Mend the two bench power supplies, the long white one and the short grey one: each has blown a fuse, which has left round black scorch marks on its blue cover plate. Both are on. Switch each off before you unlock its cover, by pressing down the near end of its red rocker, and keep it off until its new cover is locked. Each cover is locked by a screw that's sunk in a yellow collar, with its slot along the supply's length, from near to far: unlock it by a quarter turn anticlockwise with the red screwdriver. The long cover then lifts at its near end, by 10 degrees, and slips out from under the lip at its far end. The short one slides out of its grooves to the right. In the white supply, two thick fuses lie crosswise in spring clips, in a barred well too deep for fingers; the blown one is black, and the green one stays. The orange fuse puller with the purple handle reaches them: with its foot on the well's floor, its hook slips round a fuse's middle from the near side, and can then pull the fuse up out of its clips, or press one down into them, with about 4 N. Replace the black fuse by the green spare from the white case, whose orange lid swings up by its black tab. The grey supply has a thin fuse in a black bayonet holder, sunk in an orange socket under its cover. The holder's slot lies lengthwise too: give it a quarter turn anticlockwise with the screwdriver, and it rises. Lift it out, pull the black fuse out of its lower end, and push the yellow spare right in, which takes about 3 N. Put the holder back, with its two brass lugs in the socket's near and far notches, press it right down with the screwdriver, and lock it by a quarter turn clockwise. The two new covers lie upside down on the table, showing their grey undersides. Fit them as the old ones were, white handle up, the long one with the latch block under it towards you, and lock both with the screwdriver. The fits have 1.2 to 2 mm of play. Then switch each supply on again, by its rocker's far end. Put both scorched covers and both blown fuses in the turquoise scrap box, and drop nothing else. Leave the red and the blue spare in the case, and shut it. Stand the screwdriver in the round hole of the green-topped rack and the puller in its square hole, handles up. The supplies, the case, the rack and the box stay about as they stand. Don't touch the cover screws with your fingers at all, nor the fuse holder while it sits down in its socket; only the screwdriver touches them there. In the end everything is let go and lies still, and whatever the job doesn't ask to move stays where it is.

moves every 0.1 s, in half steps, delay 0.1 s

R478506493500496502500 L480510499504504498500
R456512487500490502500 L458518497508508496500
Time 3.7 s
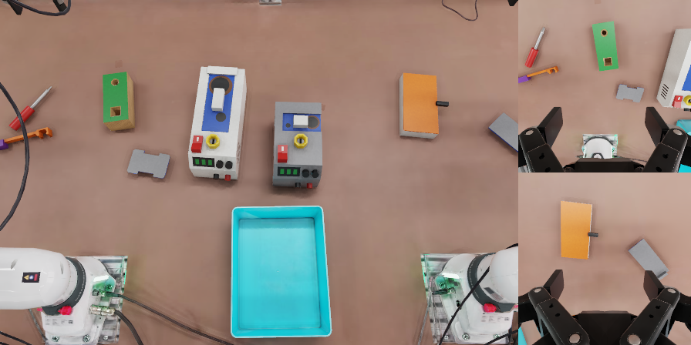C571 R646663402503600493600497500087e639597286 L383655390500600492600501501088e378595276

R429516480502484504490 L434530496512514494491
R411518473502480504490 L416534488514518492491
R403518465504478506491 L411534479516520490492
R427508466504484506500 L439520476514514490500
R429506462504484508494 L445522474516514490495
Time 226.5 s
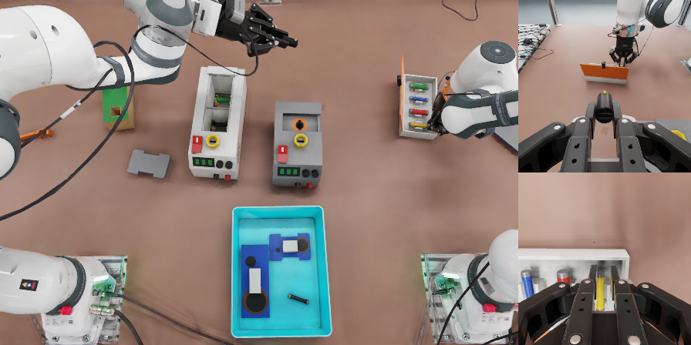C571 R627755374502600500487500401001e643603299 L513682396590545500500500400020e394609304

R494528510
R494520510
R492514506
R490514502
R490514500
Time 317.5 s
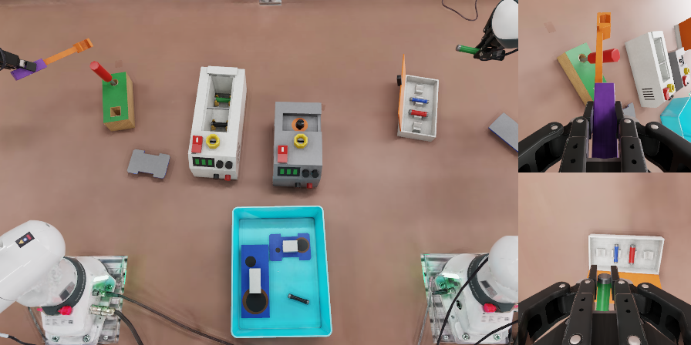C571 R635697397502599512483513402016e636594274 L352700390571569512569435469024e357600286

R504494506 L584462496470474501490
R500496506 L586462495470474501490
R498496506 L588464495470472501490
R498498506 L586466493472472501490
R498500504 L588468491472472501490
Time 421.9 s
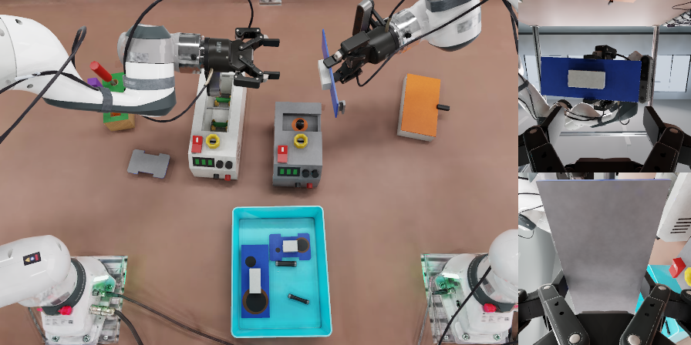C571 R532684373412510453510599504076e643614316 L512679382600509501499499600084e378610308

R428472558497518530490
R438476556497516526490
R450478557499516524490
R460478557499516522490
R466478557499516522490
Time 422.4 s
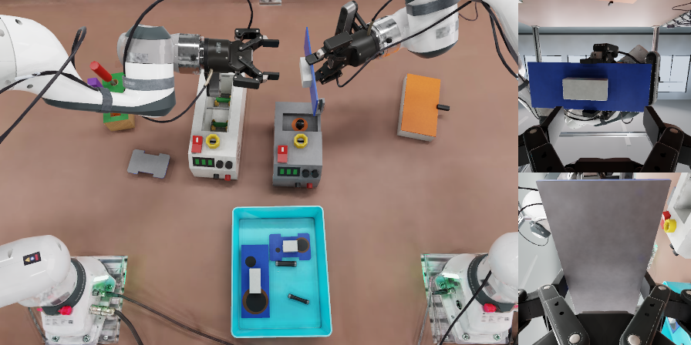C571 R522683374411502455502600500076e640618320 L511679382600509501499500600084e378610308

R468478555499516520490
R468478555501516520490
R468476553501516520490
R468476553501514520490
R474476551501514518490
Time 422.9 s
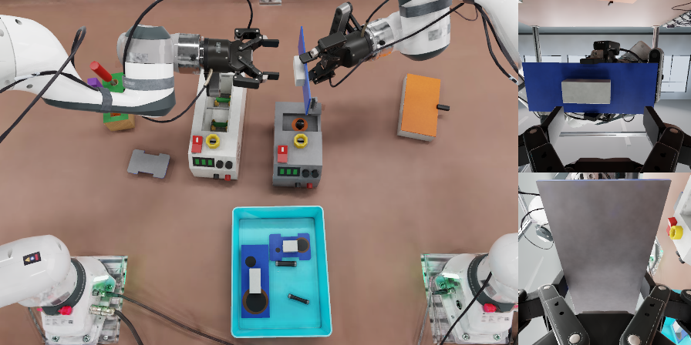C571 R518683374410498456498600499076e639620322 L511679382600509501499500600084e377610308

R478478553502514516490
R484478552502514516490
R486478552502514514490
R486478552502514514490
R487478550502514514490
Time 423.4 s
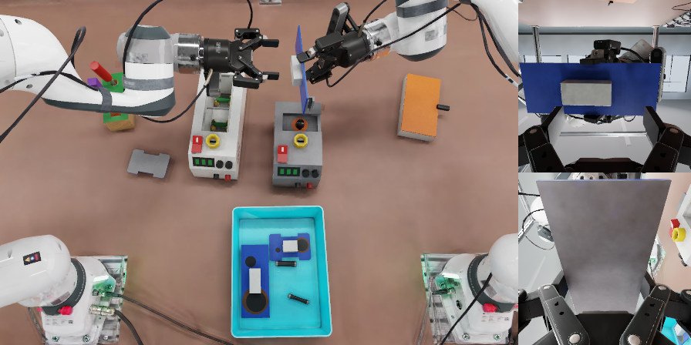C571 R517683375410497457497600499076e639621323 L511679382600509501499500600084e377610308

R491482542502512512490
R495490528500508510490
R500494514500504506490
R502496504
R504496500
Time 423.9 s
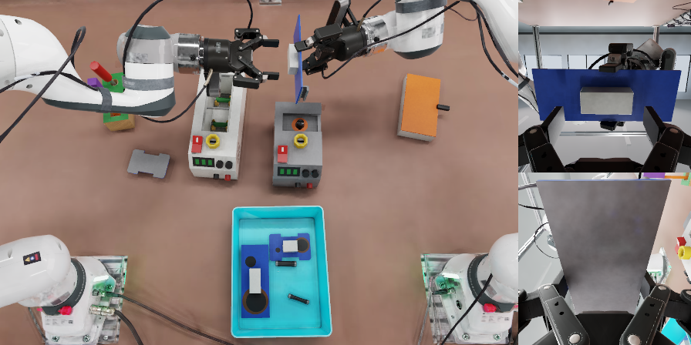C571 R515681381408491462490600500076e639623325 L511679382600509501499500600084e377610308

R504496498
R502498496
R502500494
R502502494
R502502494
R502502494
R502502494
R502502494
R502502494
R502502494
R502502494
R502502496
R502500496
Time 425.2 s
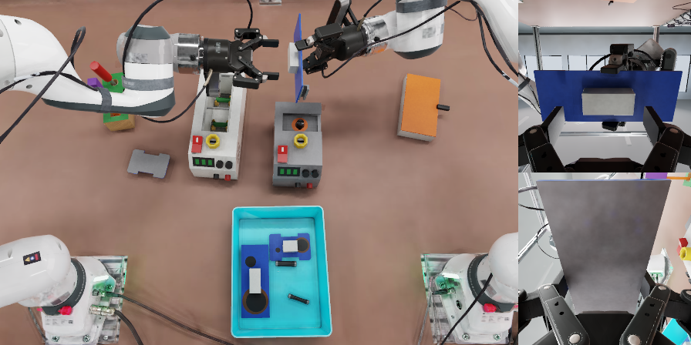C571 R516680381408490462490599500076e640624325 L511679381600509501499499600084e377610308

hold
hold
hold
hold
hold
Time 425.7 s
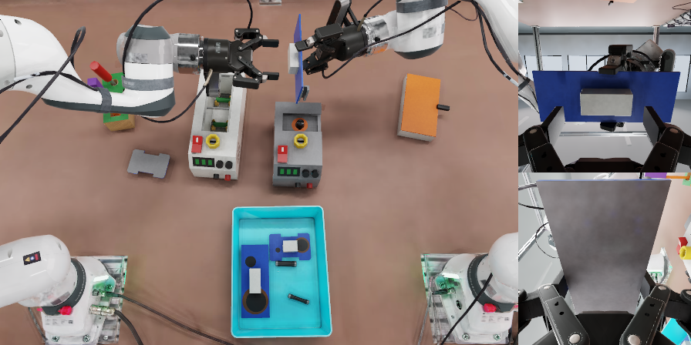C571 R516680381408491462491600500076e640623325 L511679381600509501499499600084e378610308

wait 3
L502500504
L504502508
L514502508
L524504507
L524504507
L530504509
L532504513
L534506517
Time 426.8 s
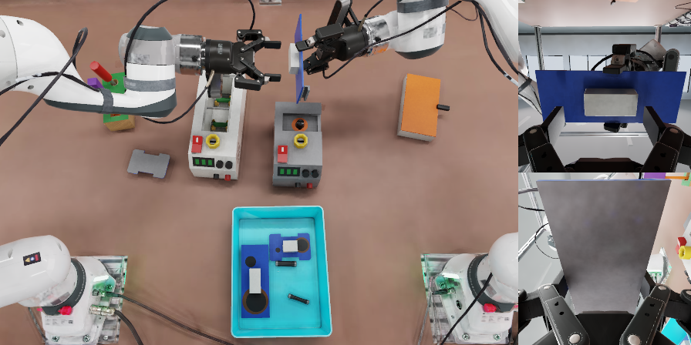C571 R516680381408492462491600500076e640623324 L513679380600509500500499600084e378610308

L533508519
L535510521
L531510521
L529510523
L525512523
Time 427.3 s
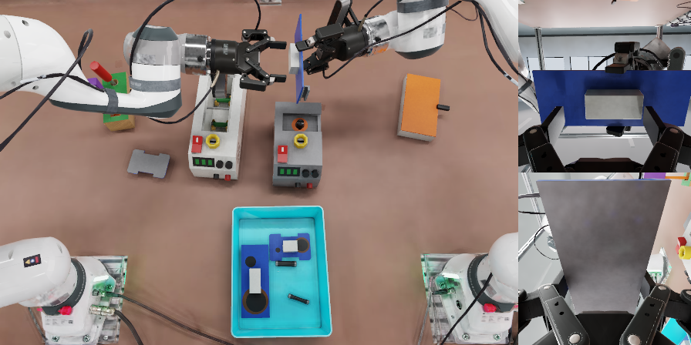C571 R516680381408492462491600500076e640623324 L516678379600510500500498600084e380610308

L525512525
L521512525
L521512523
L519512523
L519512523
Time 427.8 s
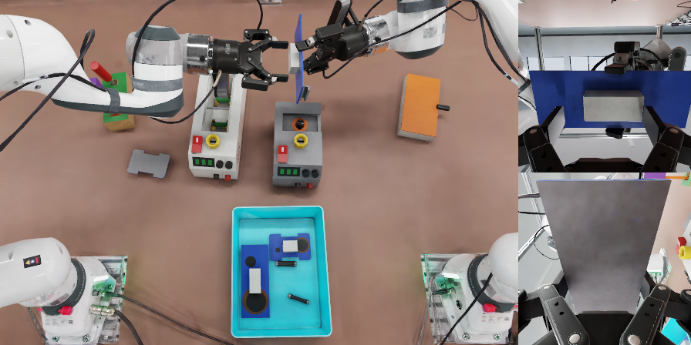C571 R516680381408492462491600500076e640623324 L517679380600510500500498600084e380611309

L517510519
L512508512
L506506508500502498460
L500504502502502500460
L498502498502502500460
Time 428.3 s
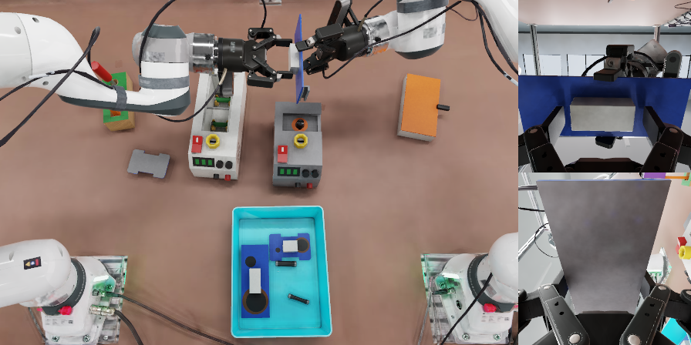C571 R516680381408492463491600500076e640623324 L519680383600508501499500600068e381613312

L496498496502502502460
R496498496 L496498496502502502460
R496498496 L496498496502502502460
R496498496 L496498496502502502460
R496498496 L496498496
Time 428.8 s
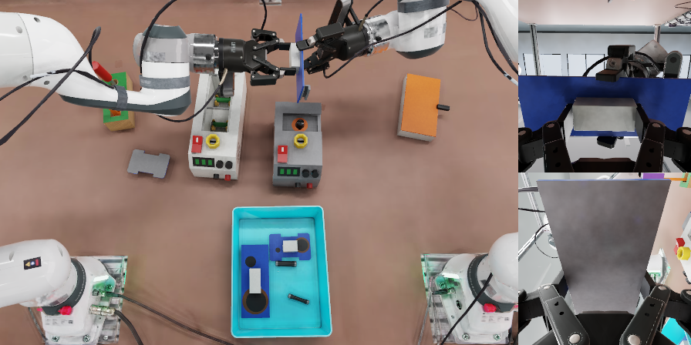C571 R516681381407492463491600500076e640623324 L519680383600508501499500600065e381614313

R496498496 L496498496
R496498496 L496498498
R496498496 L496498498
R496498496 L496498498
R496498496 L496498498
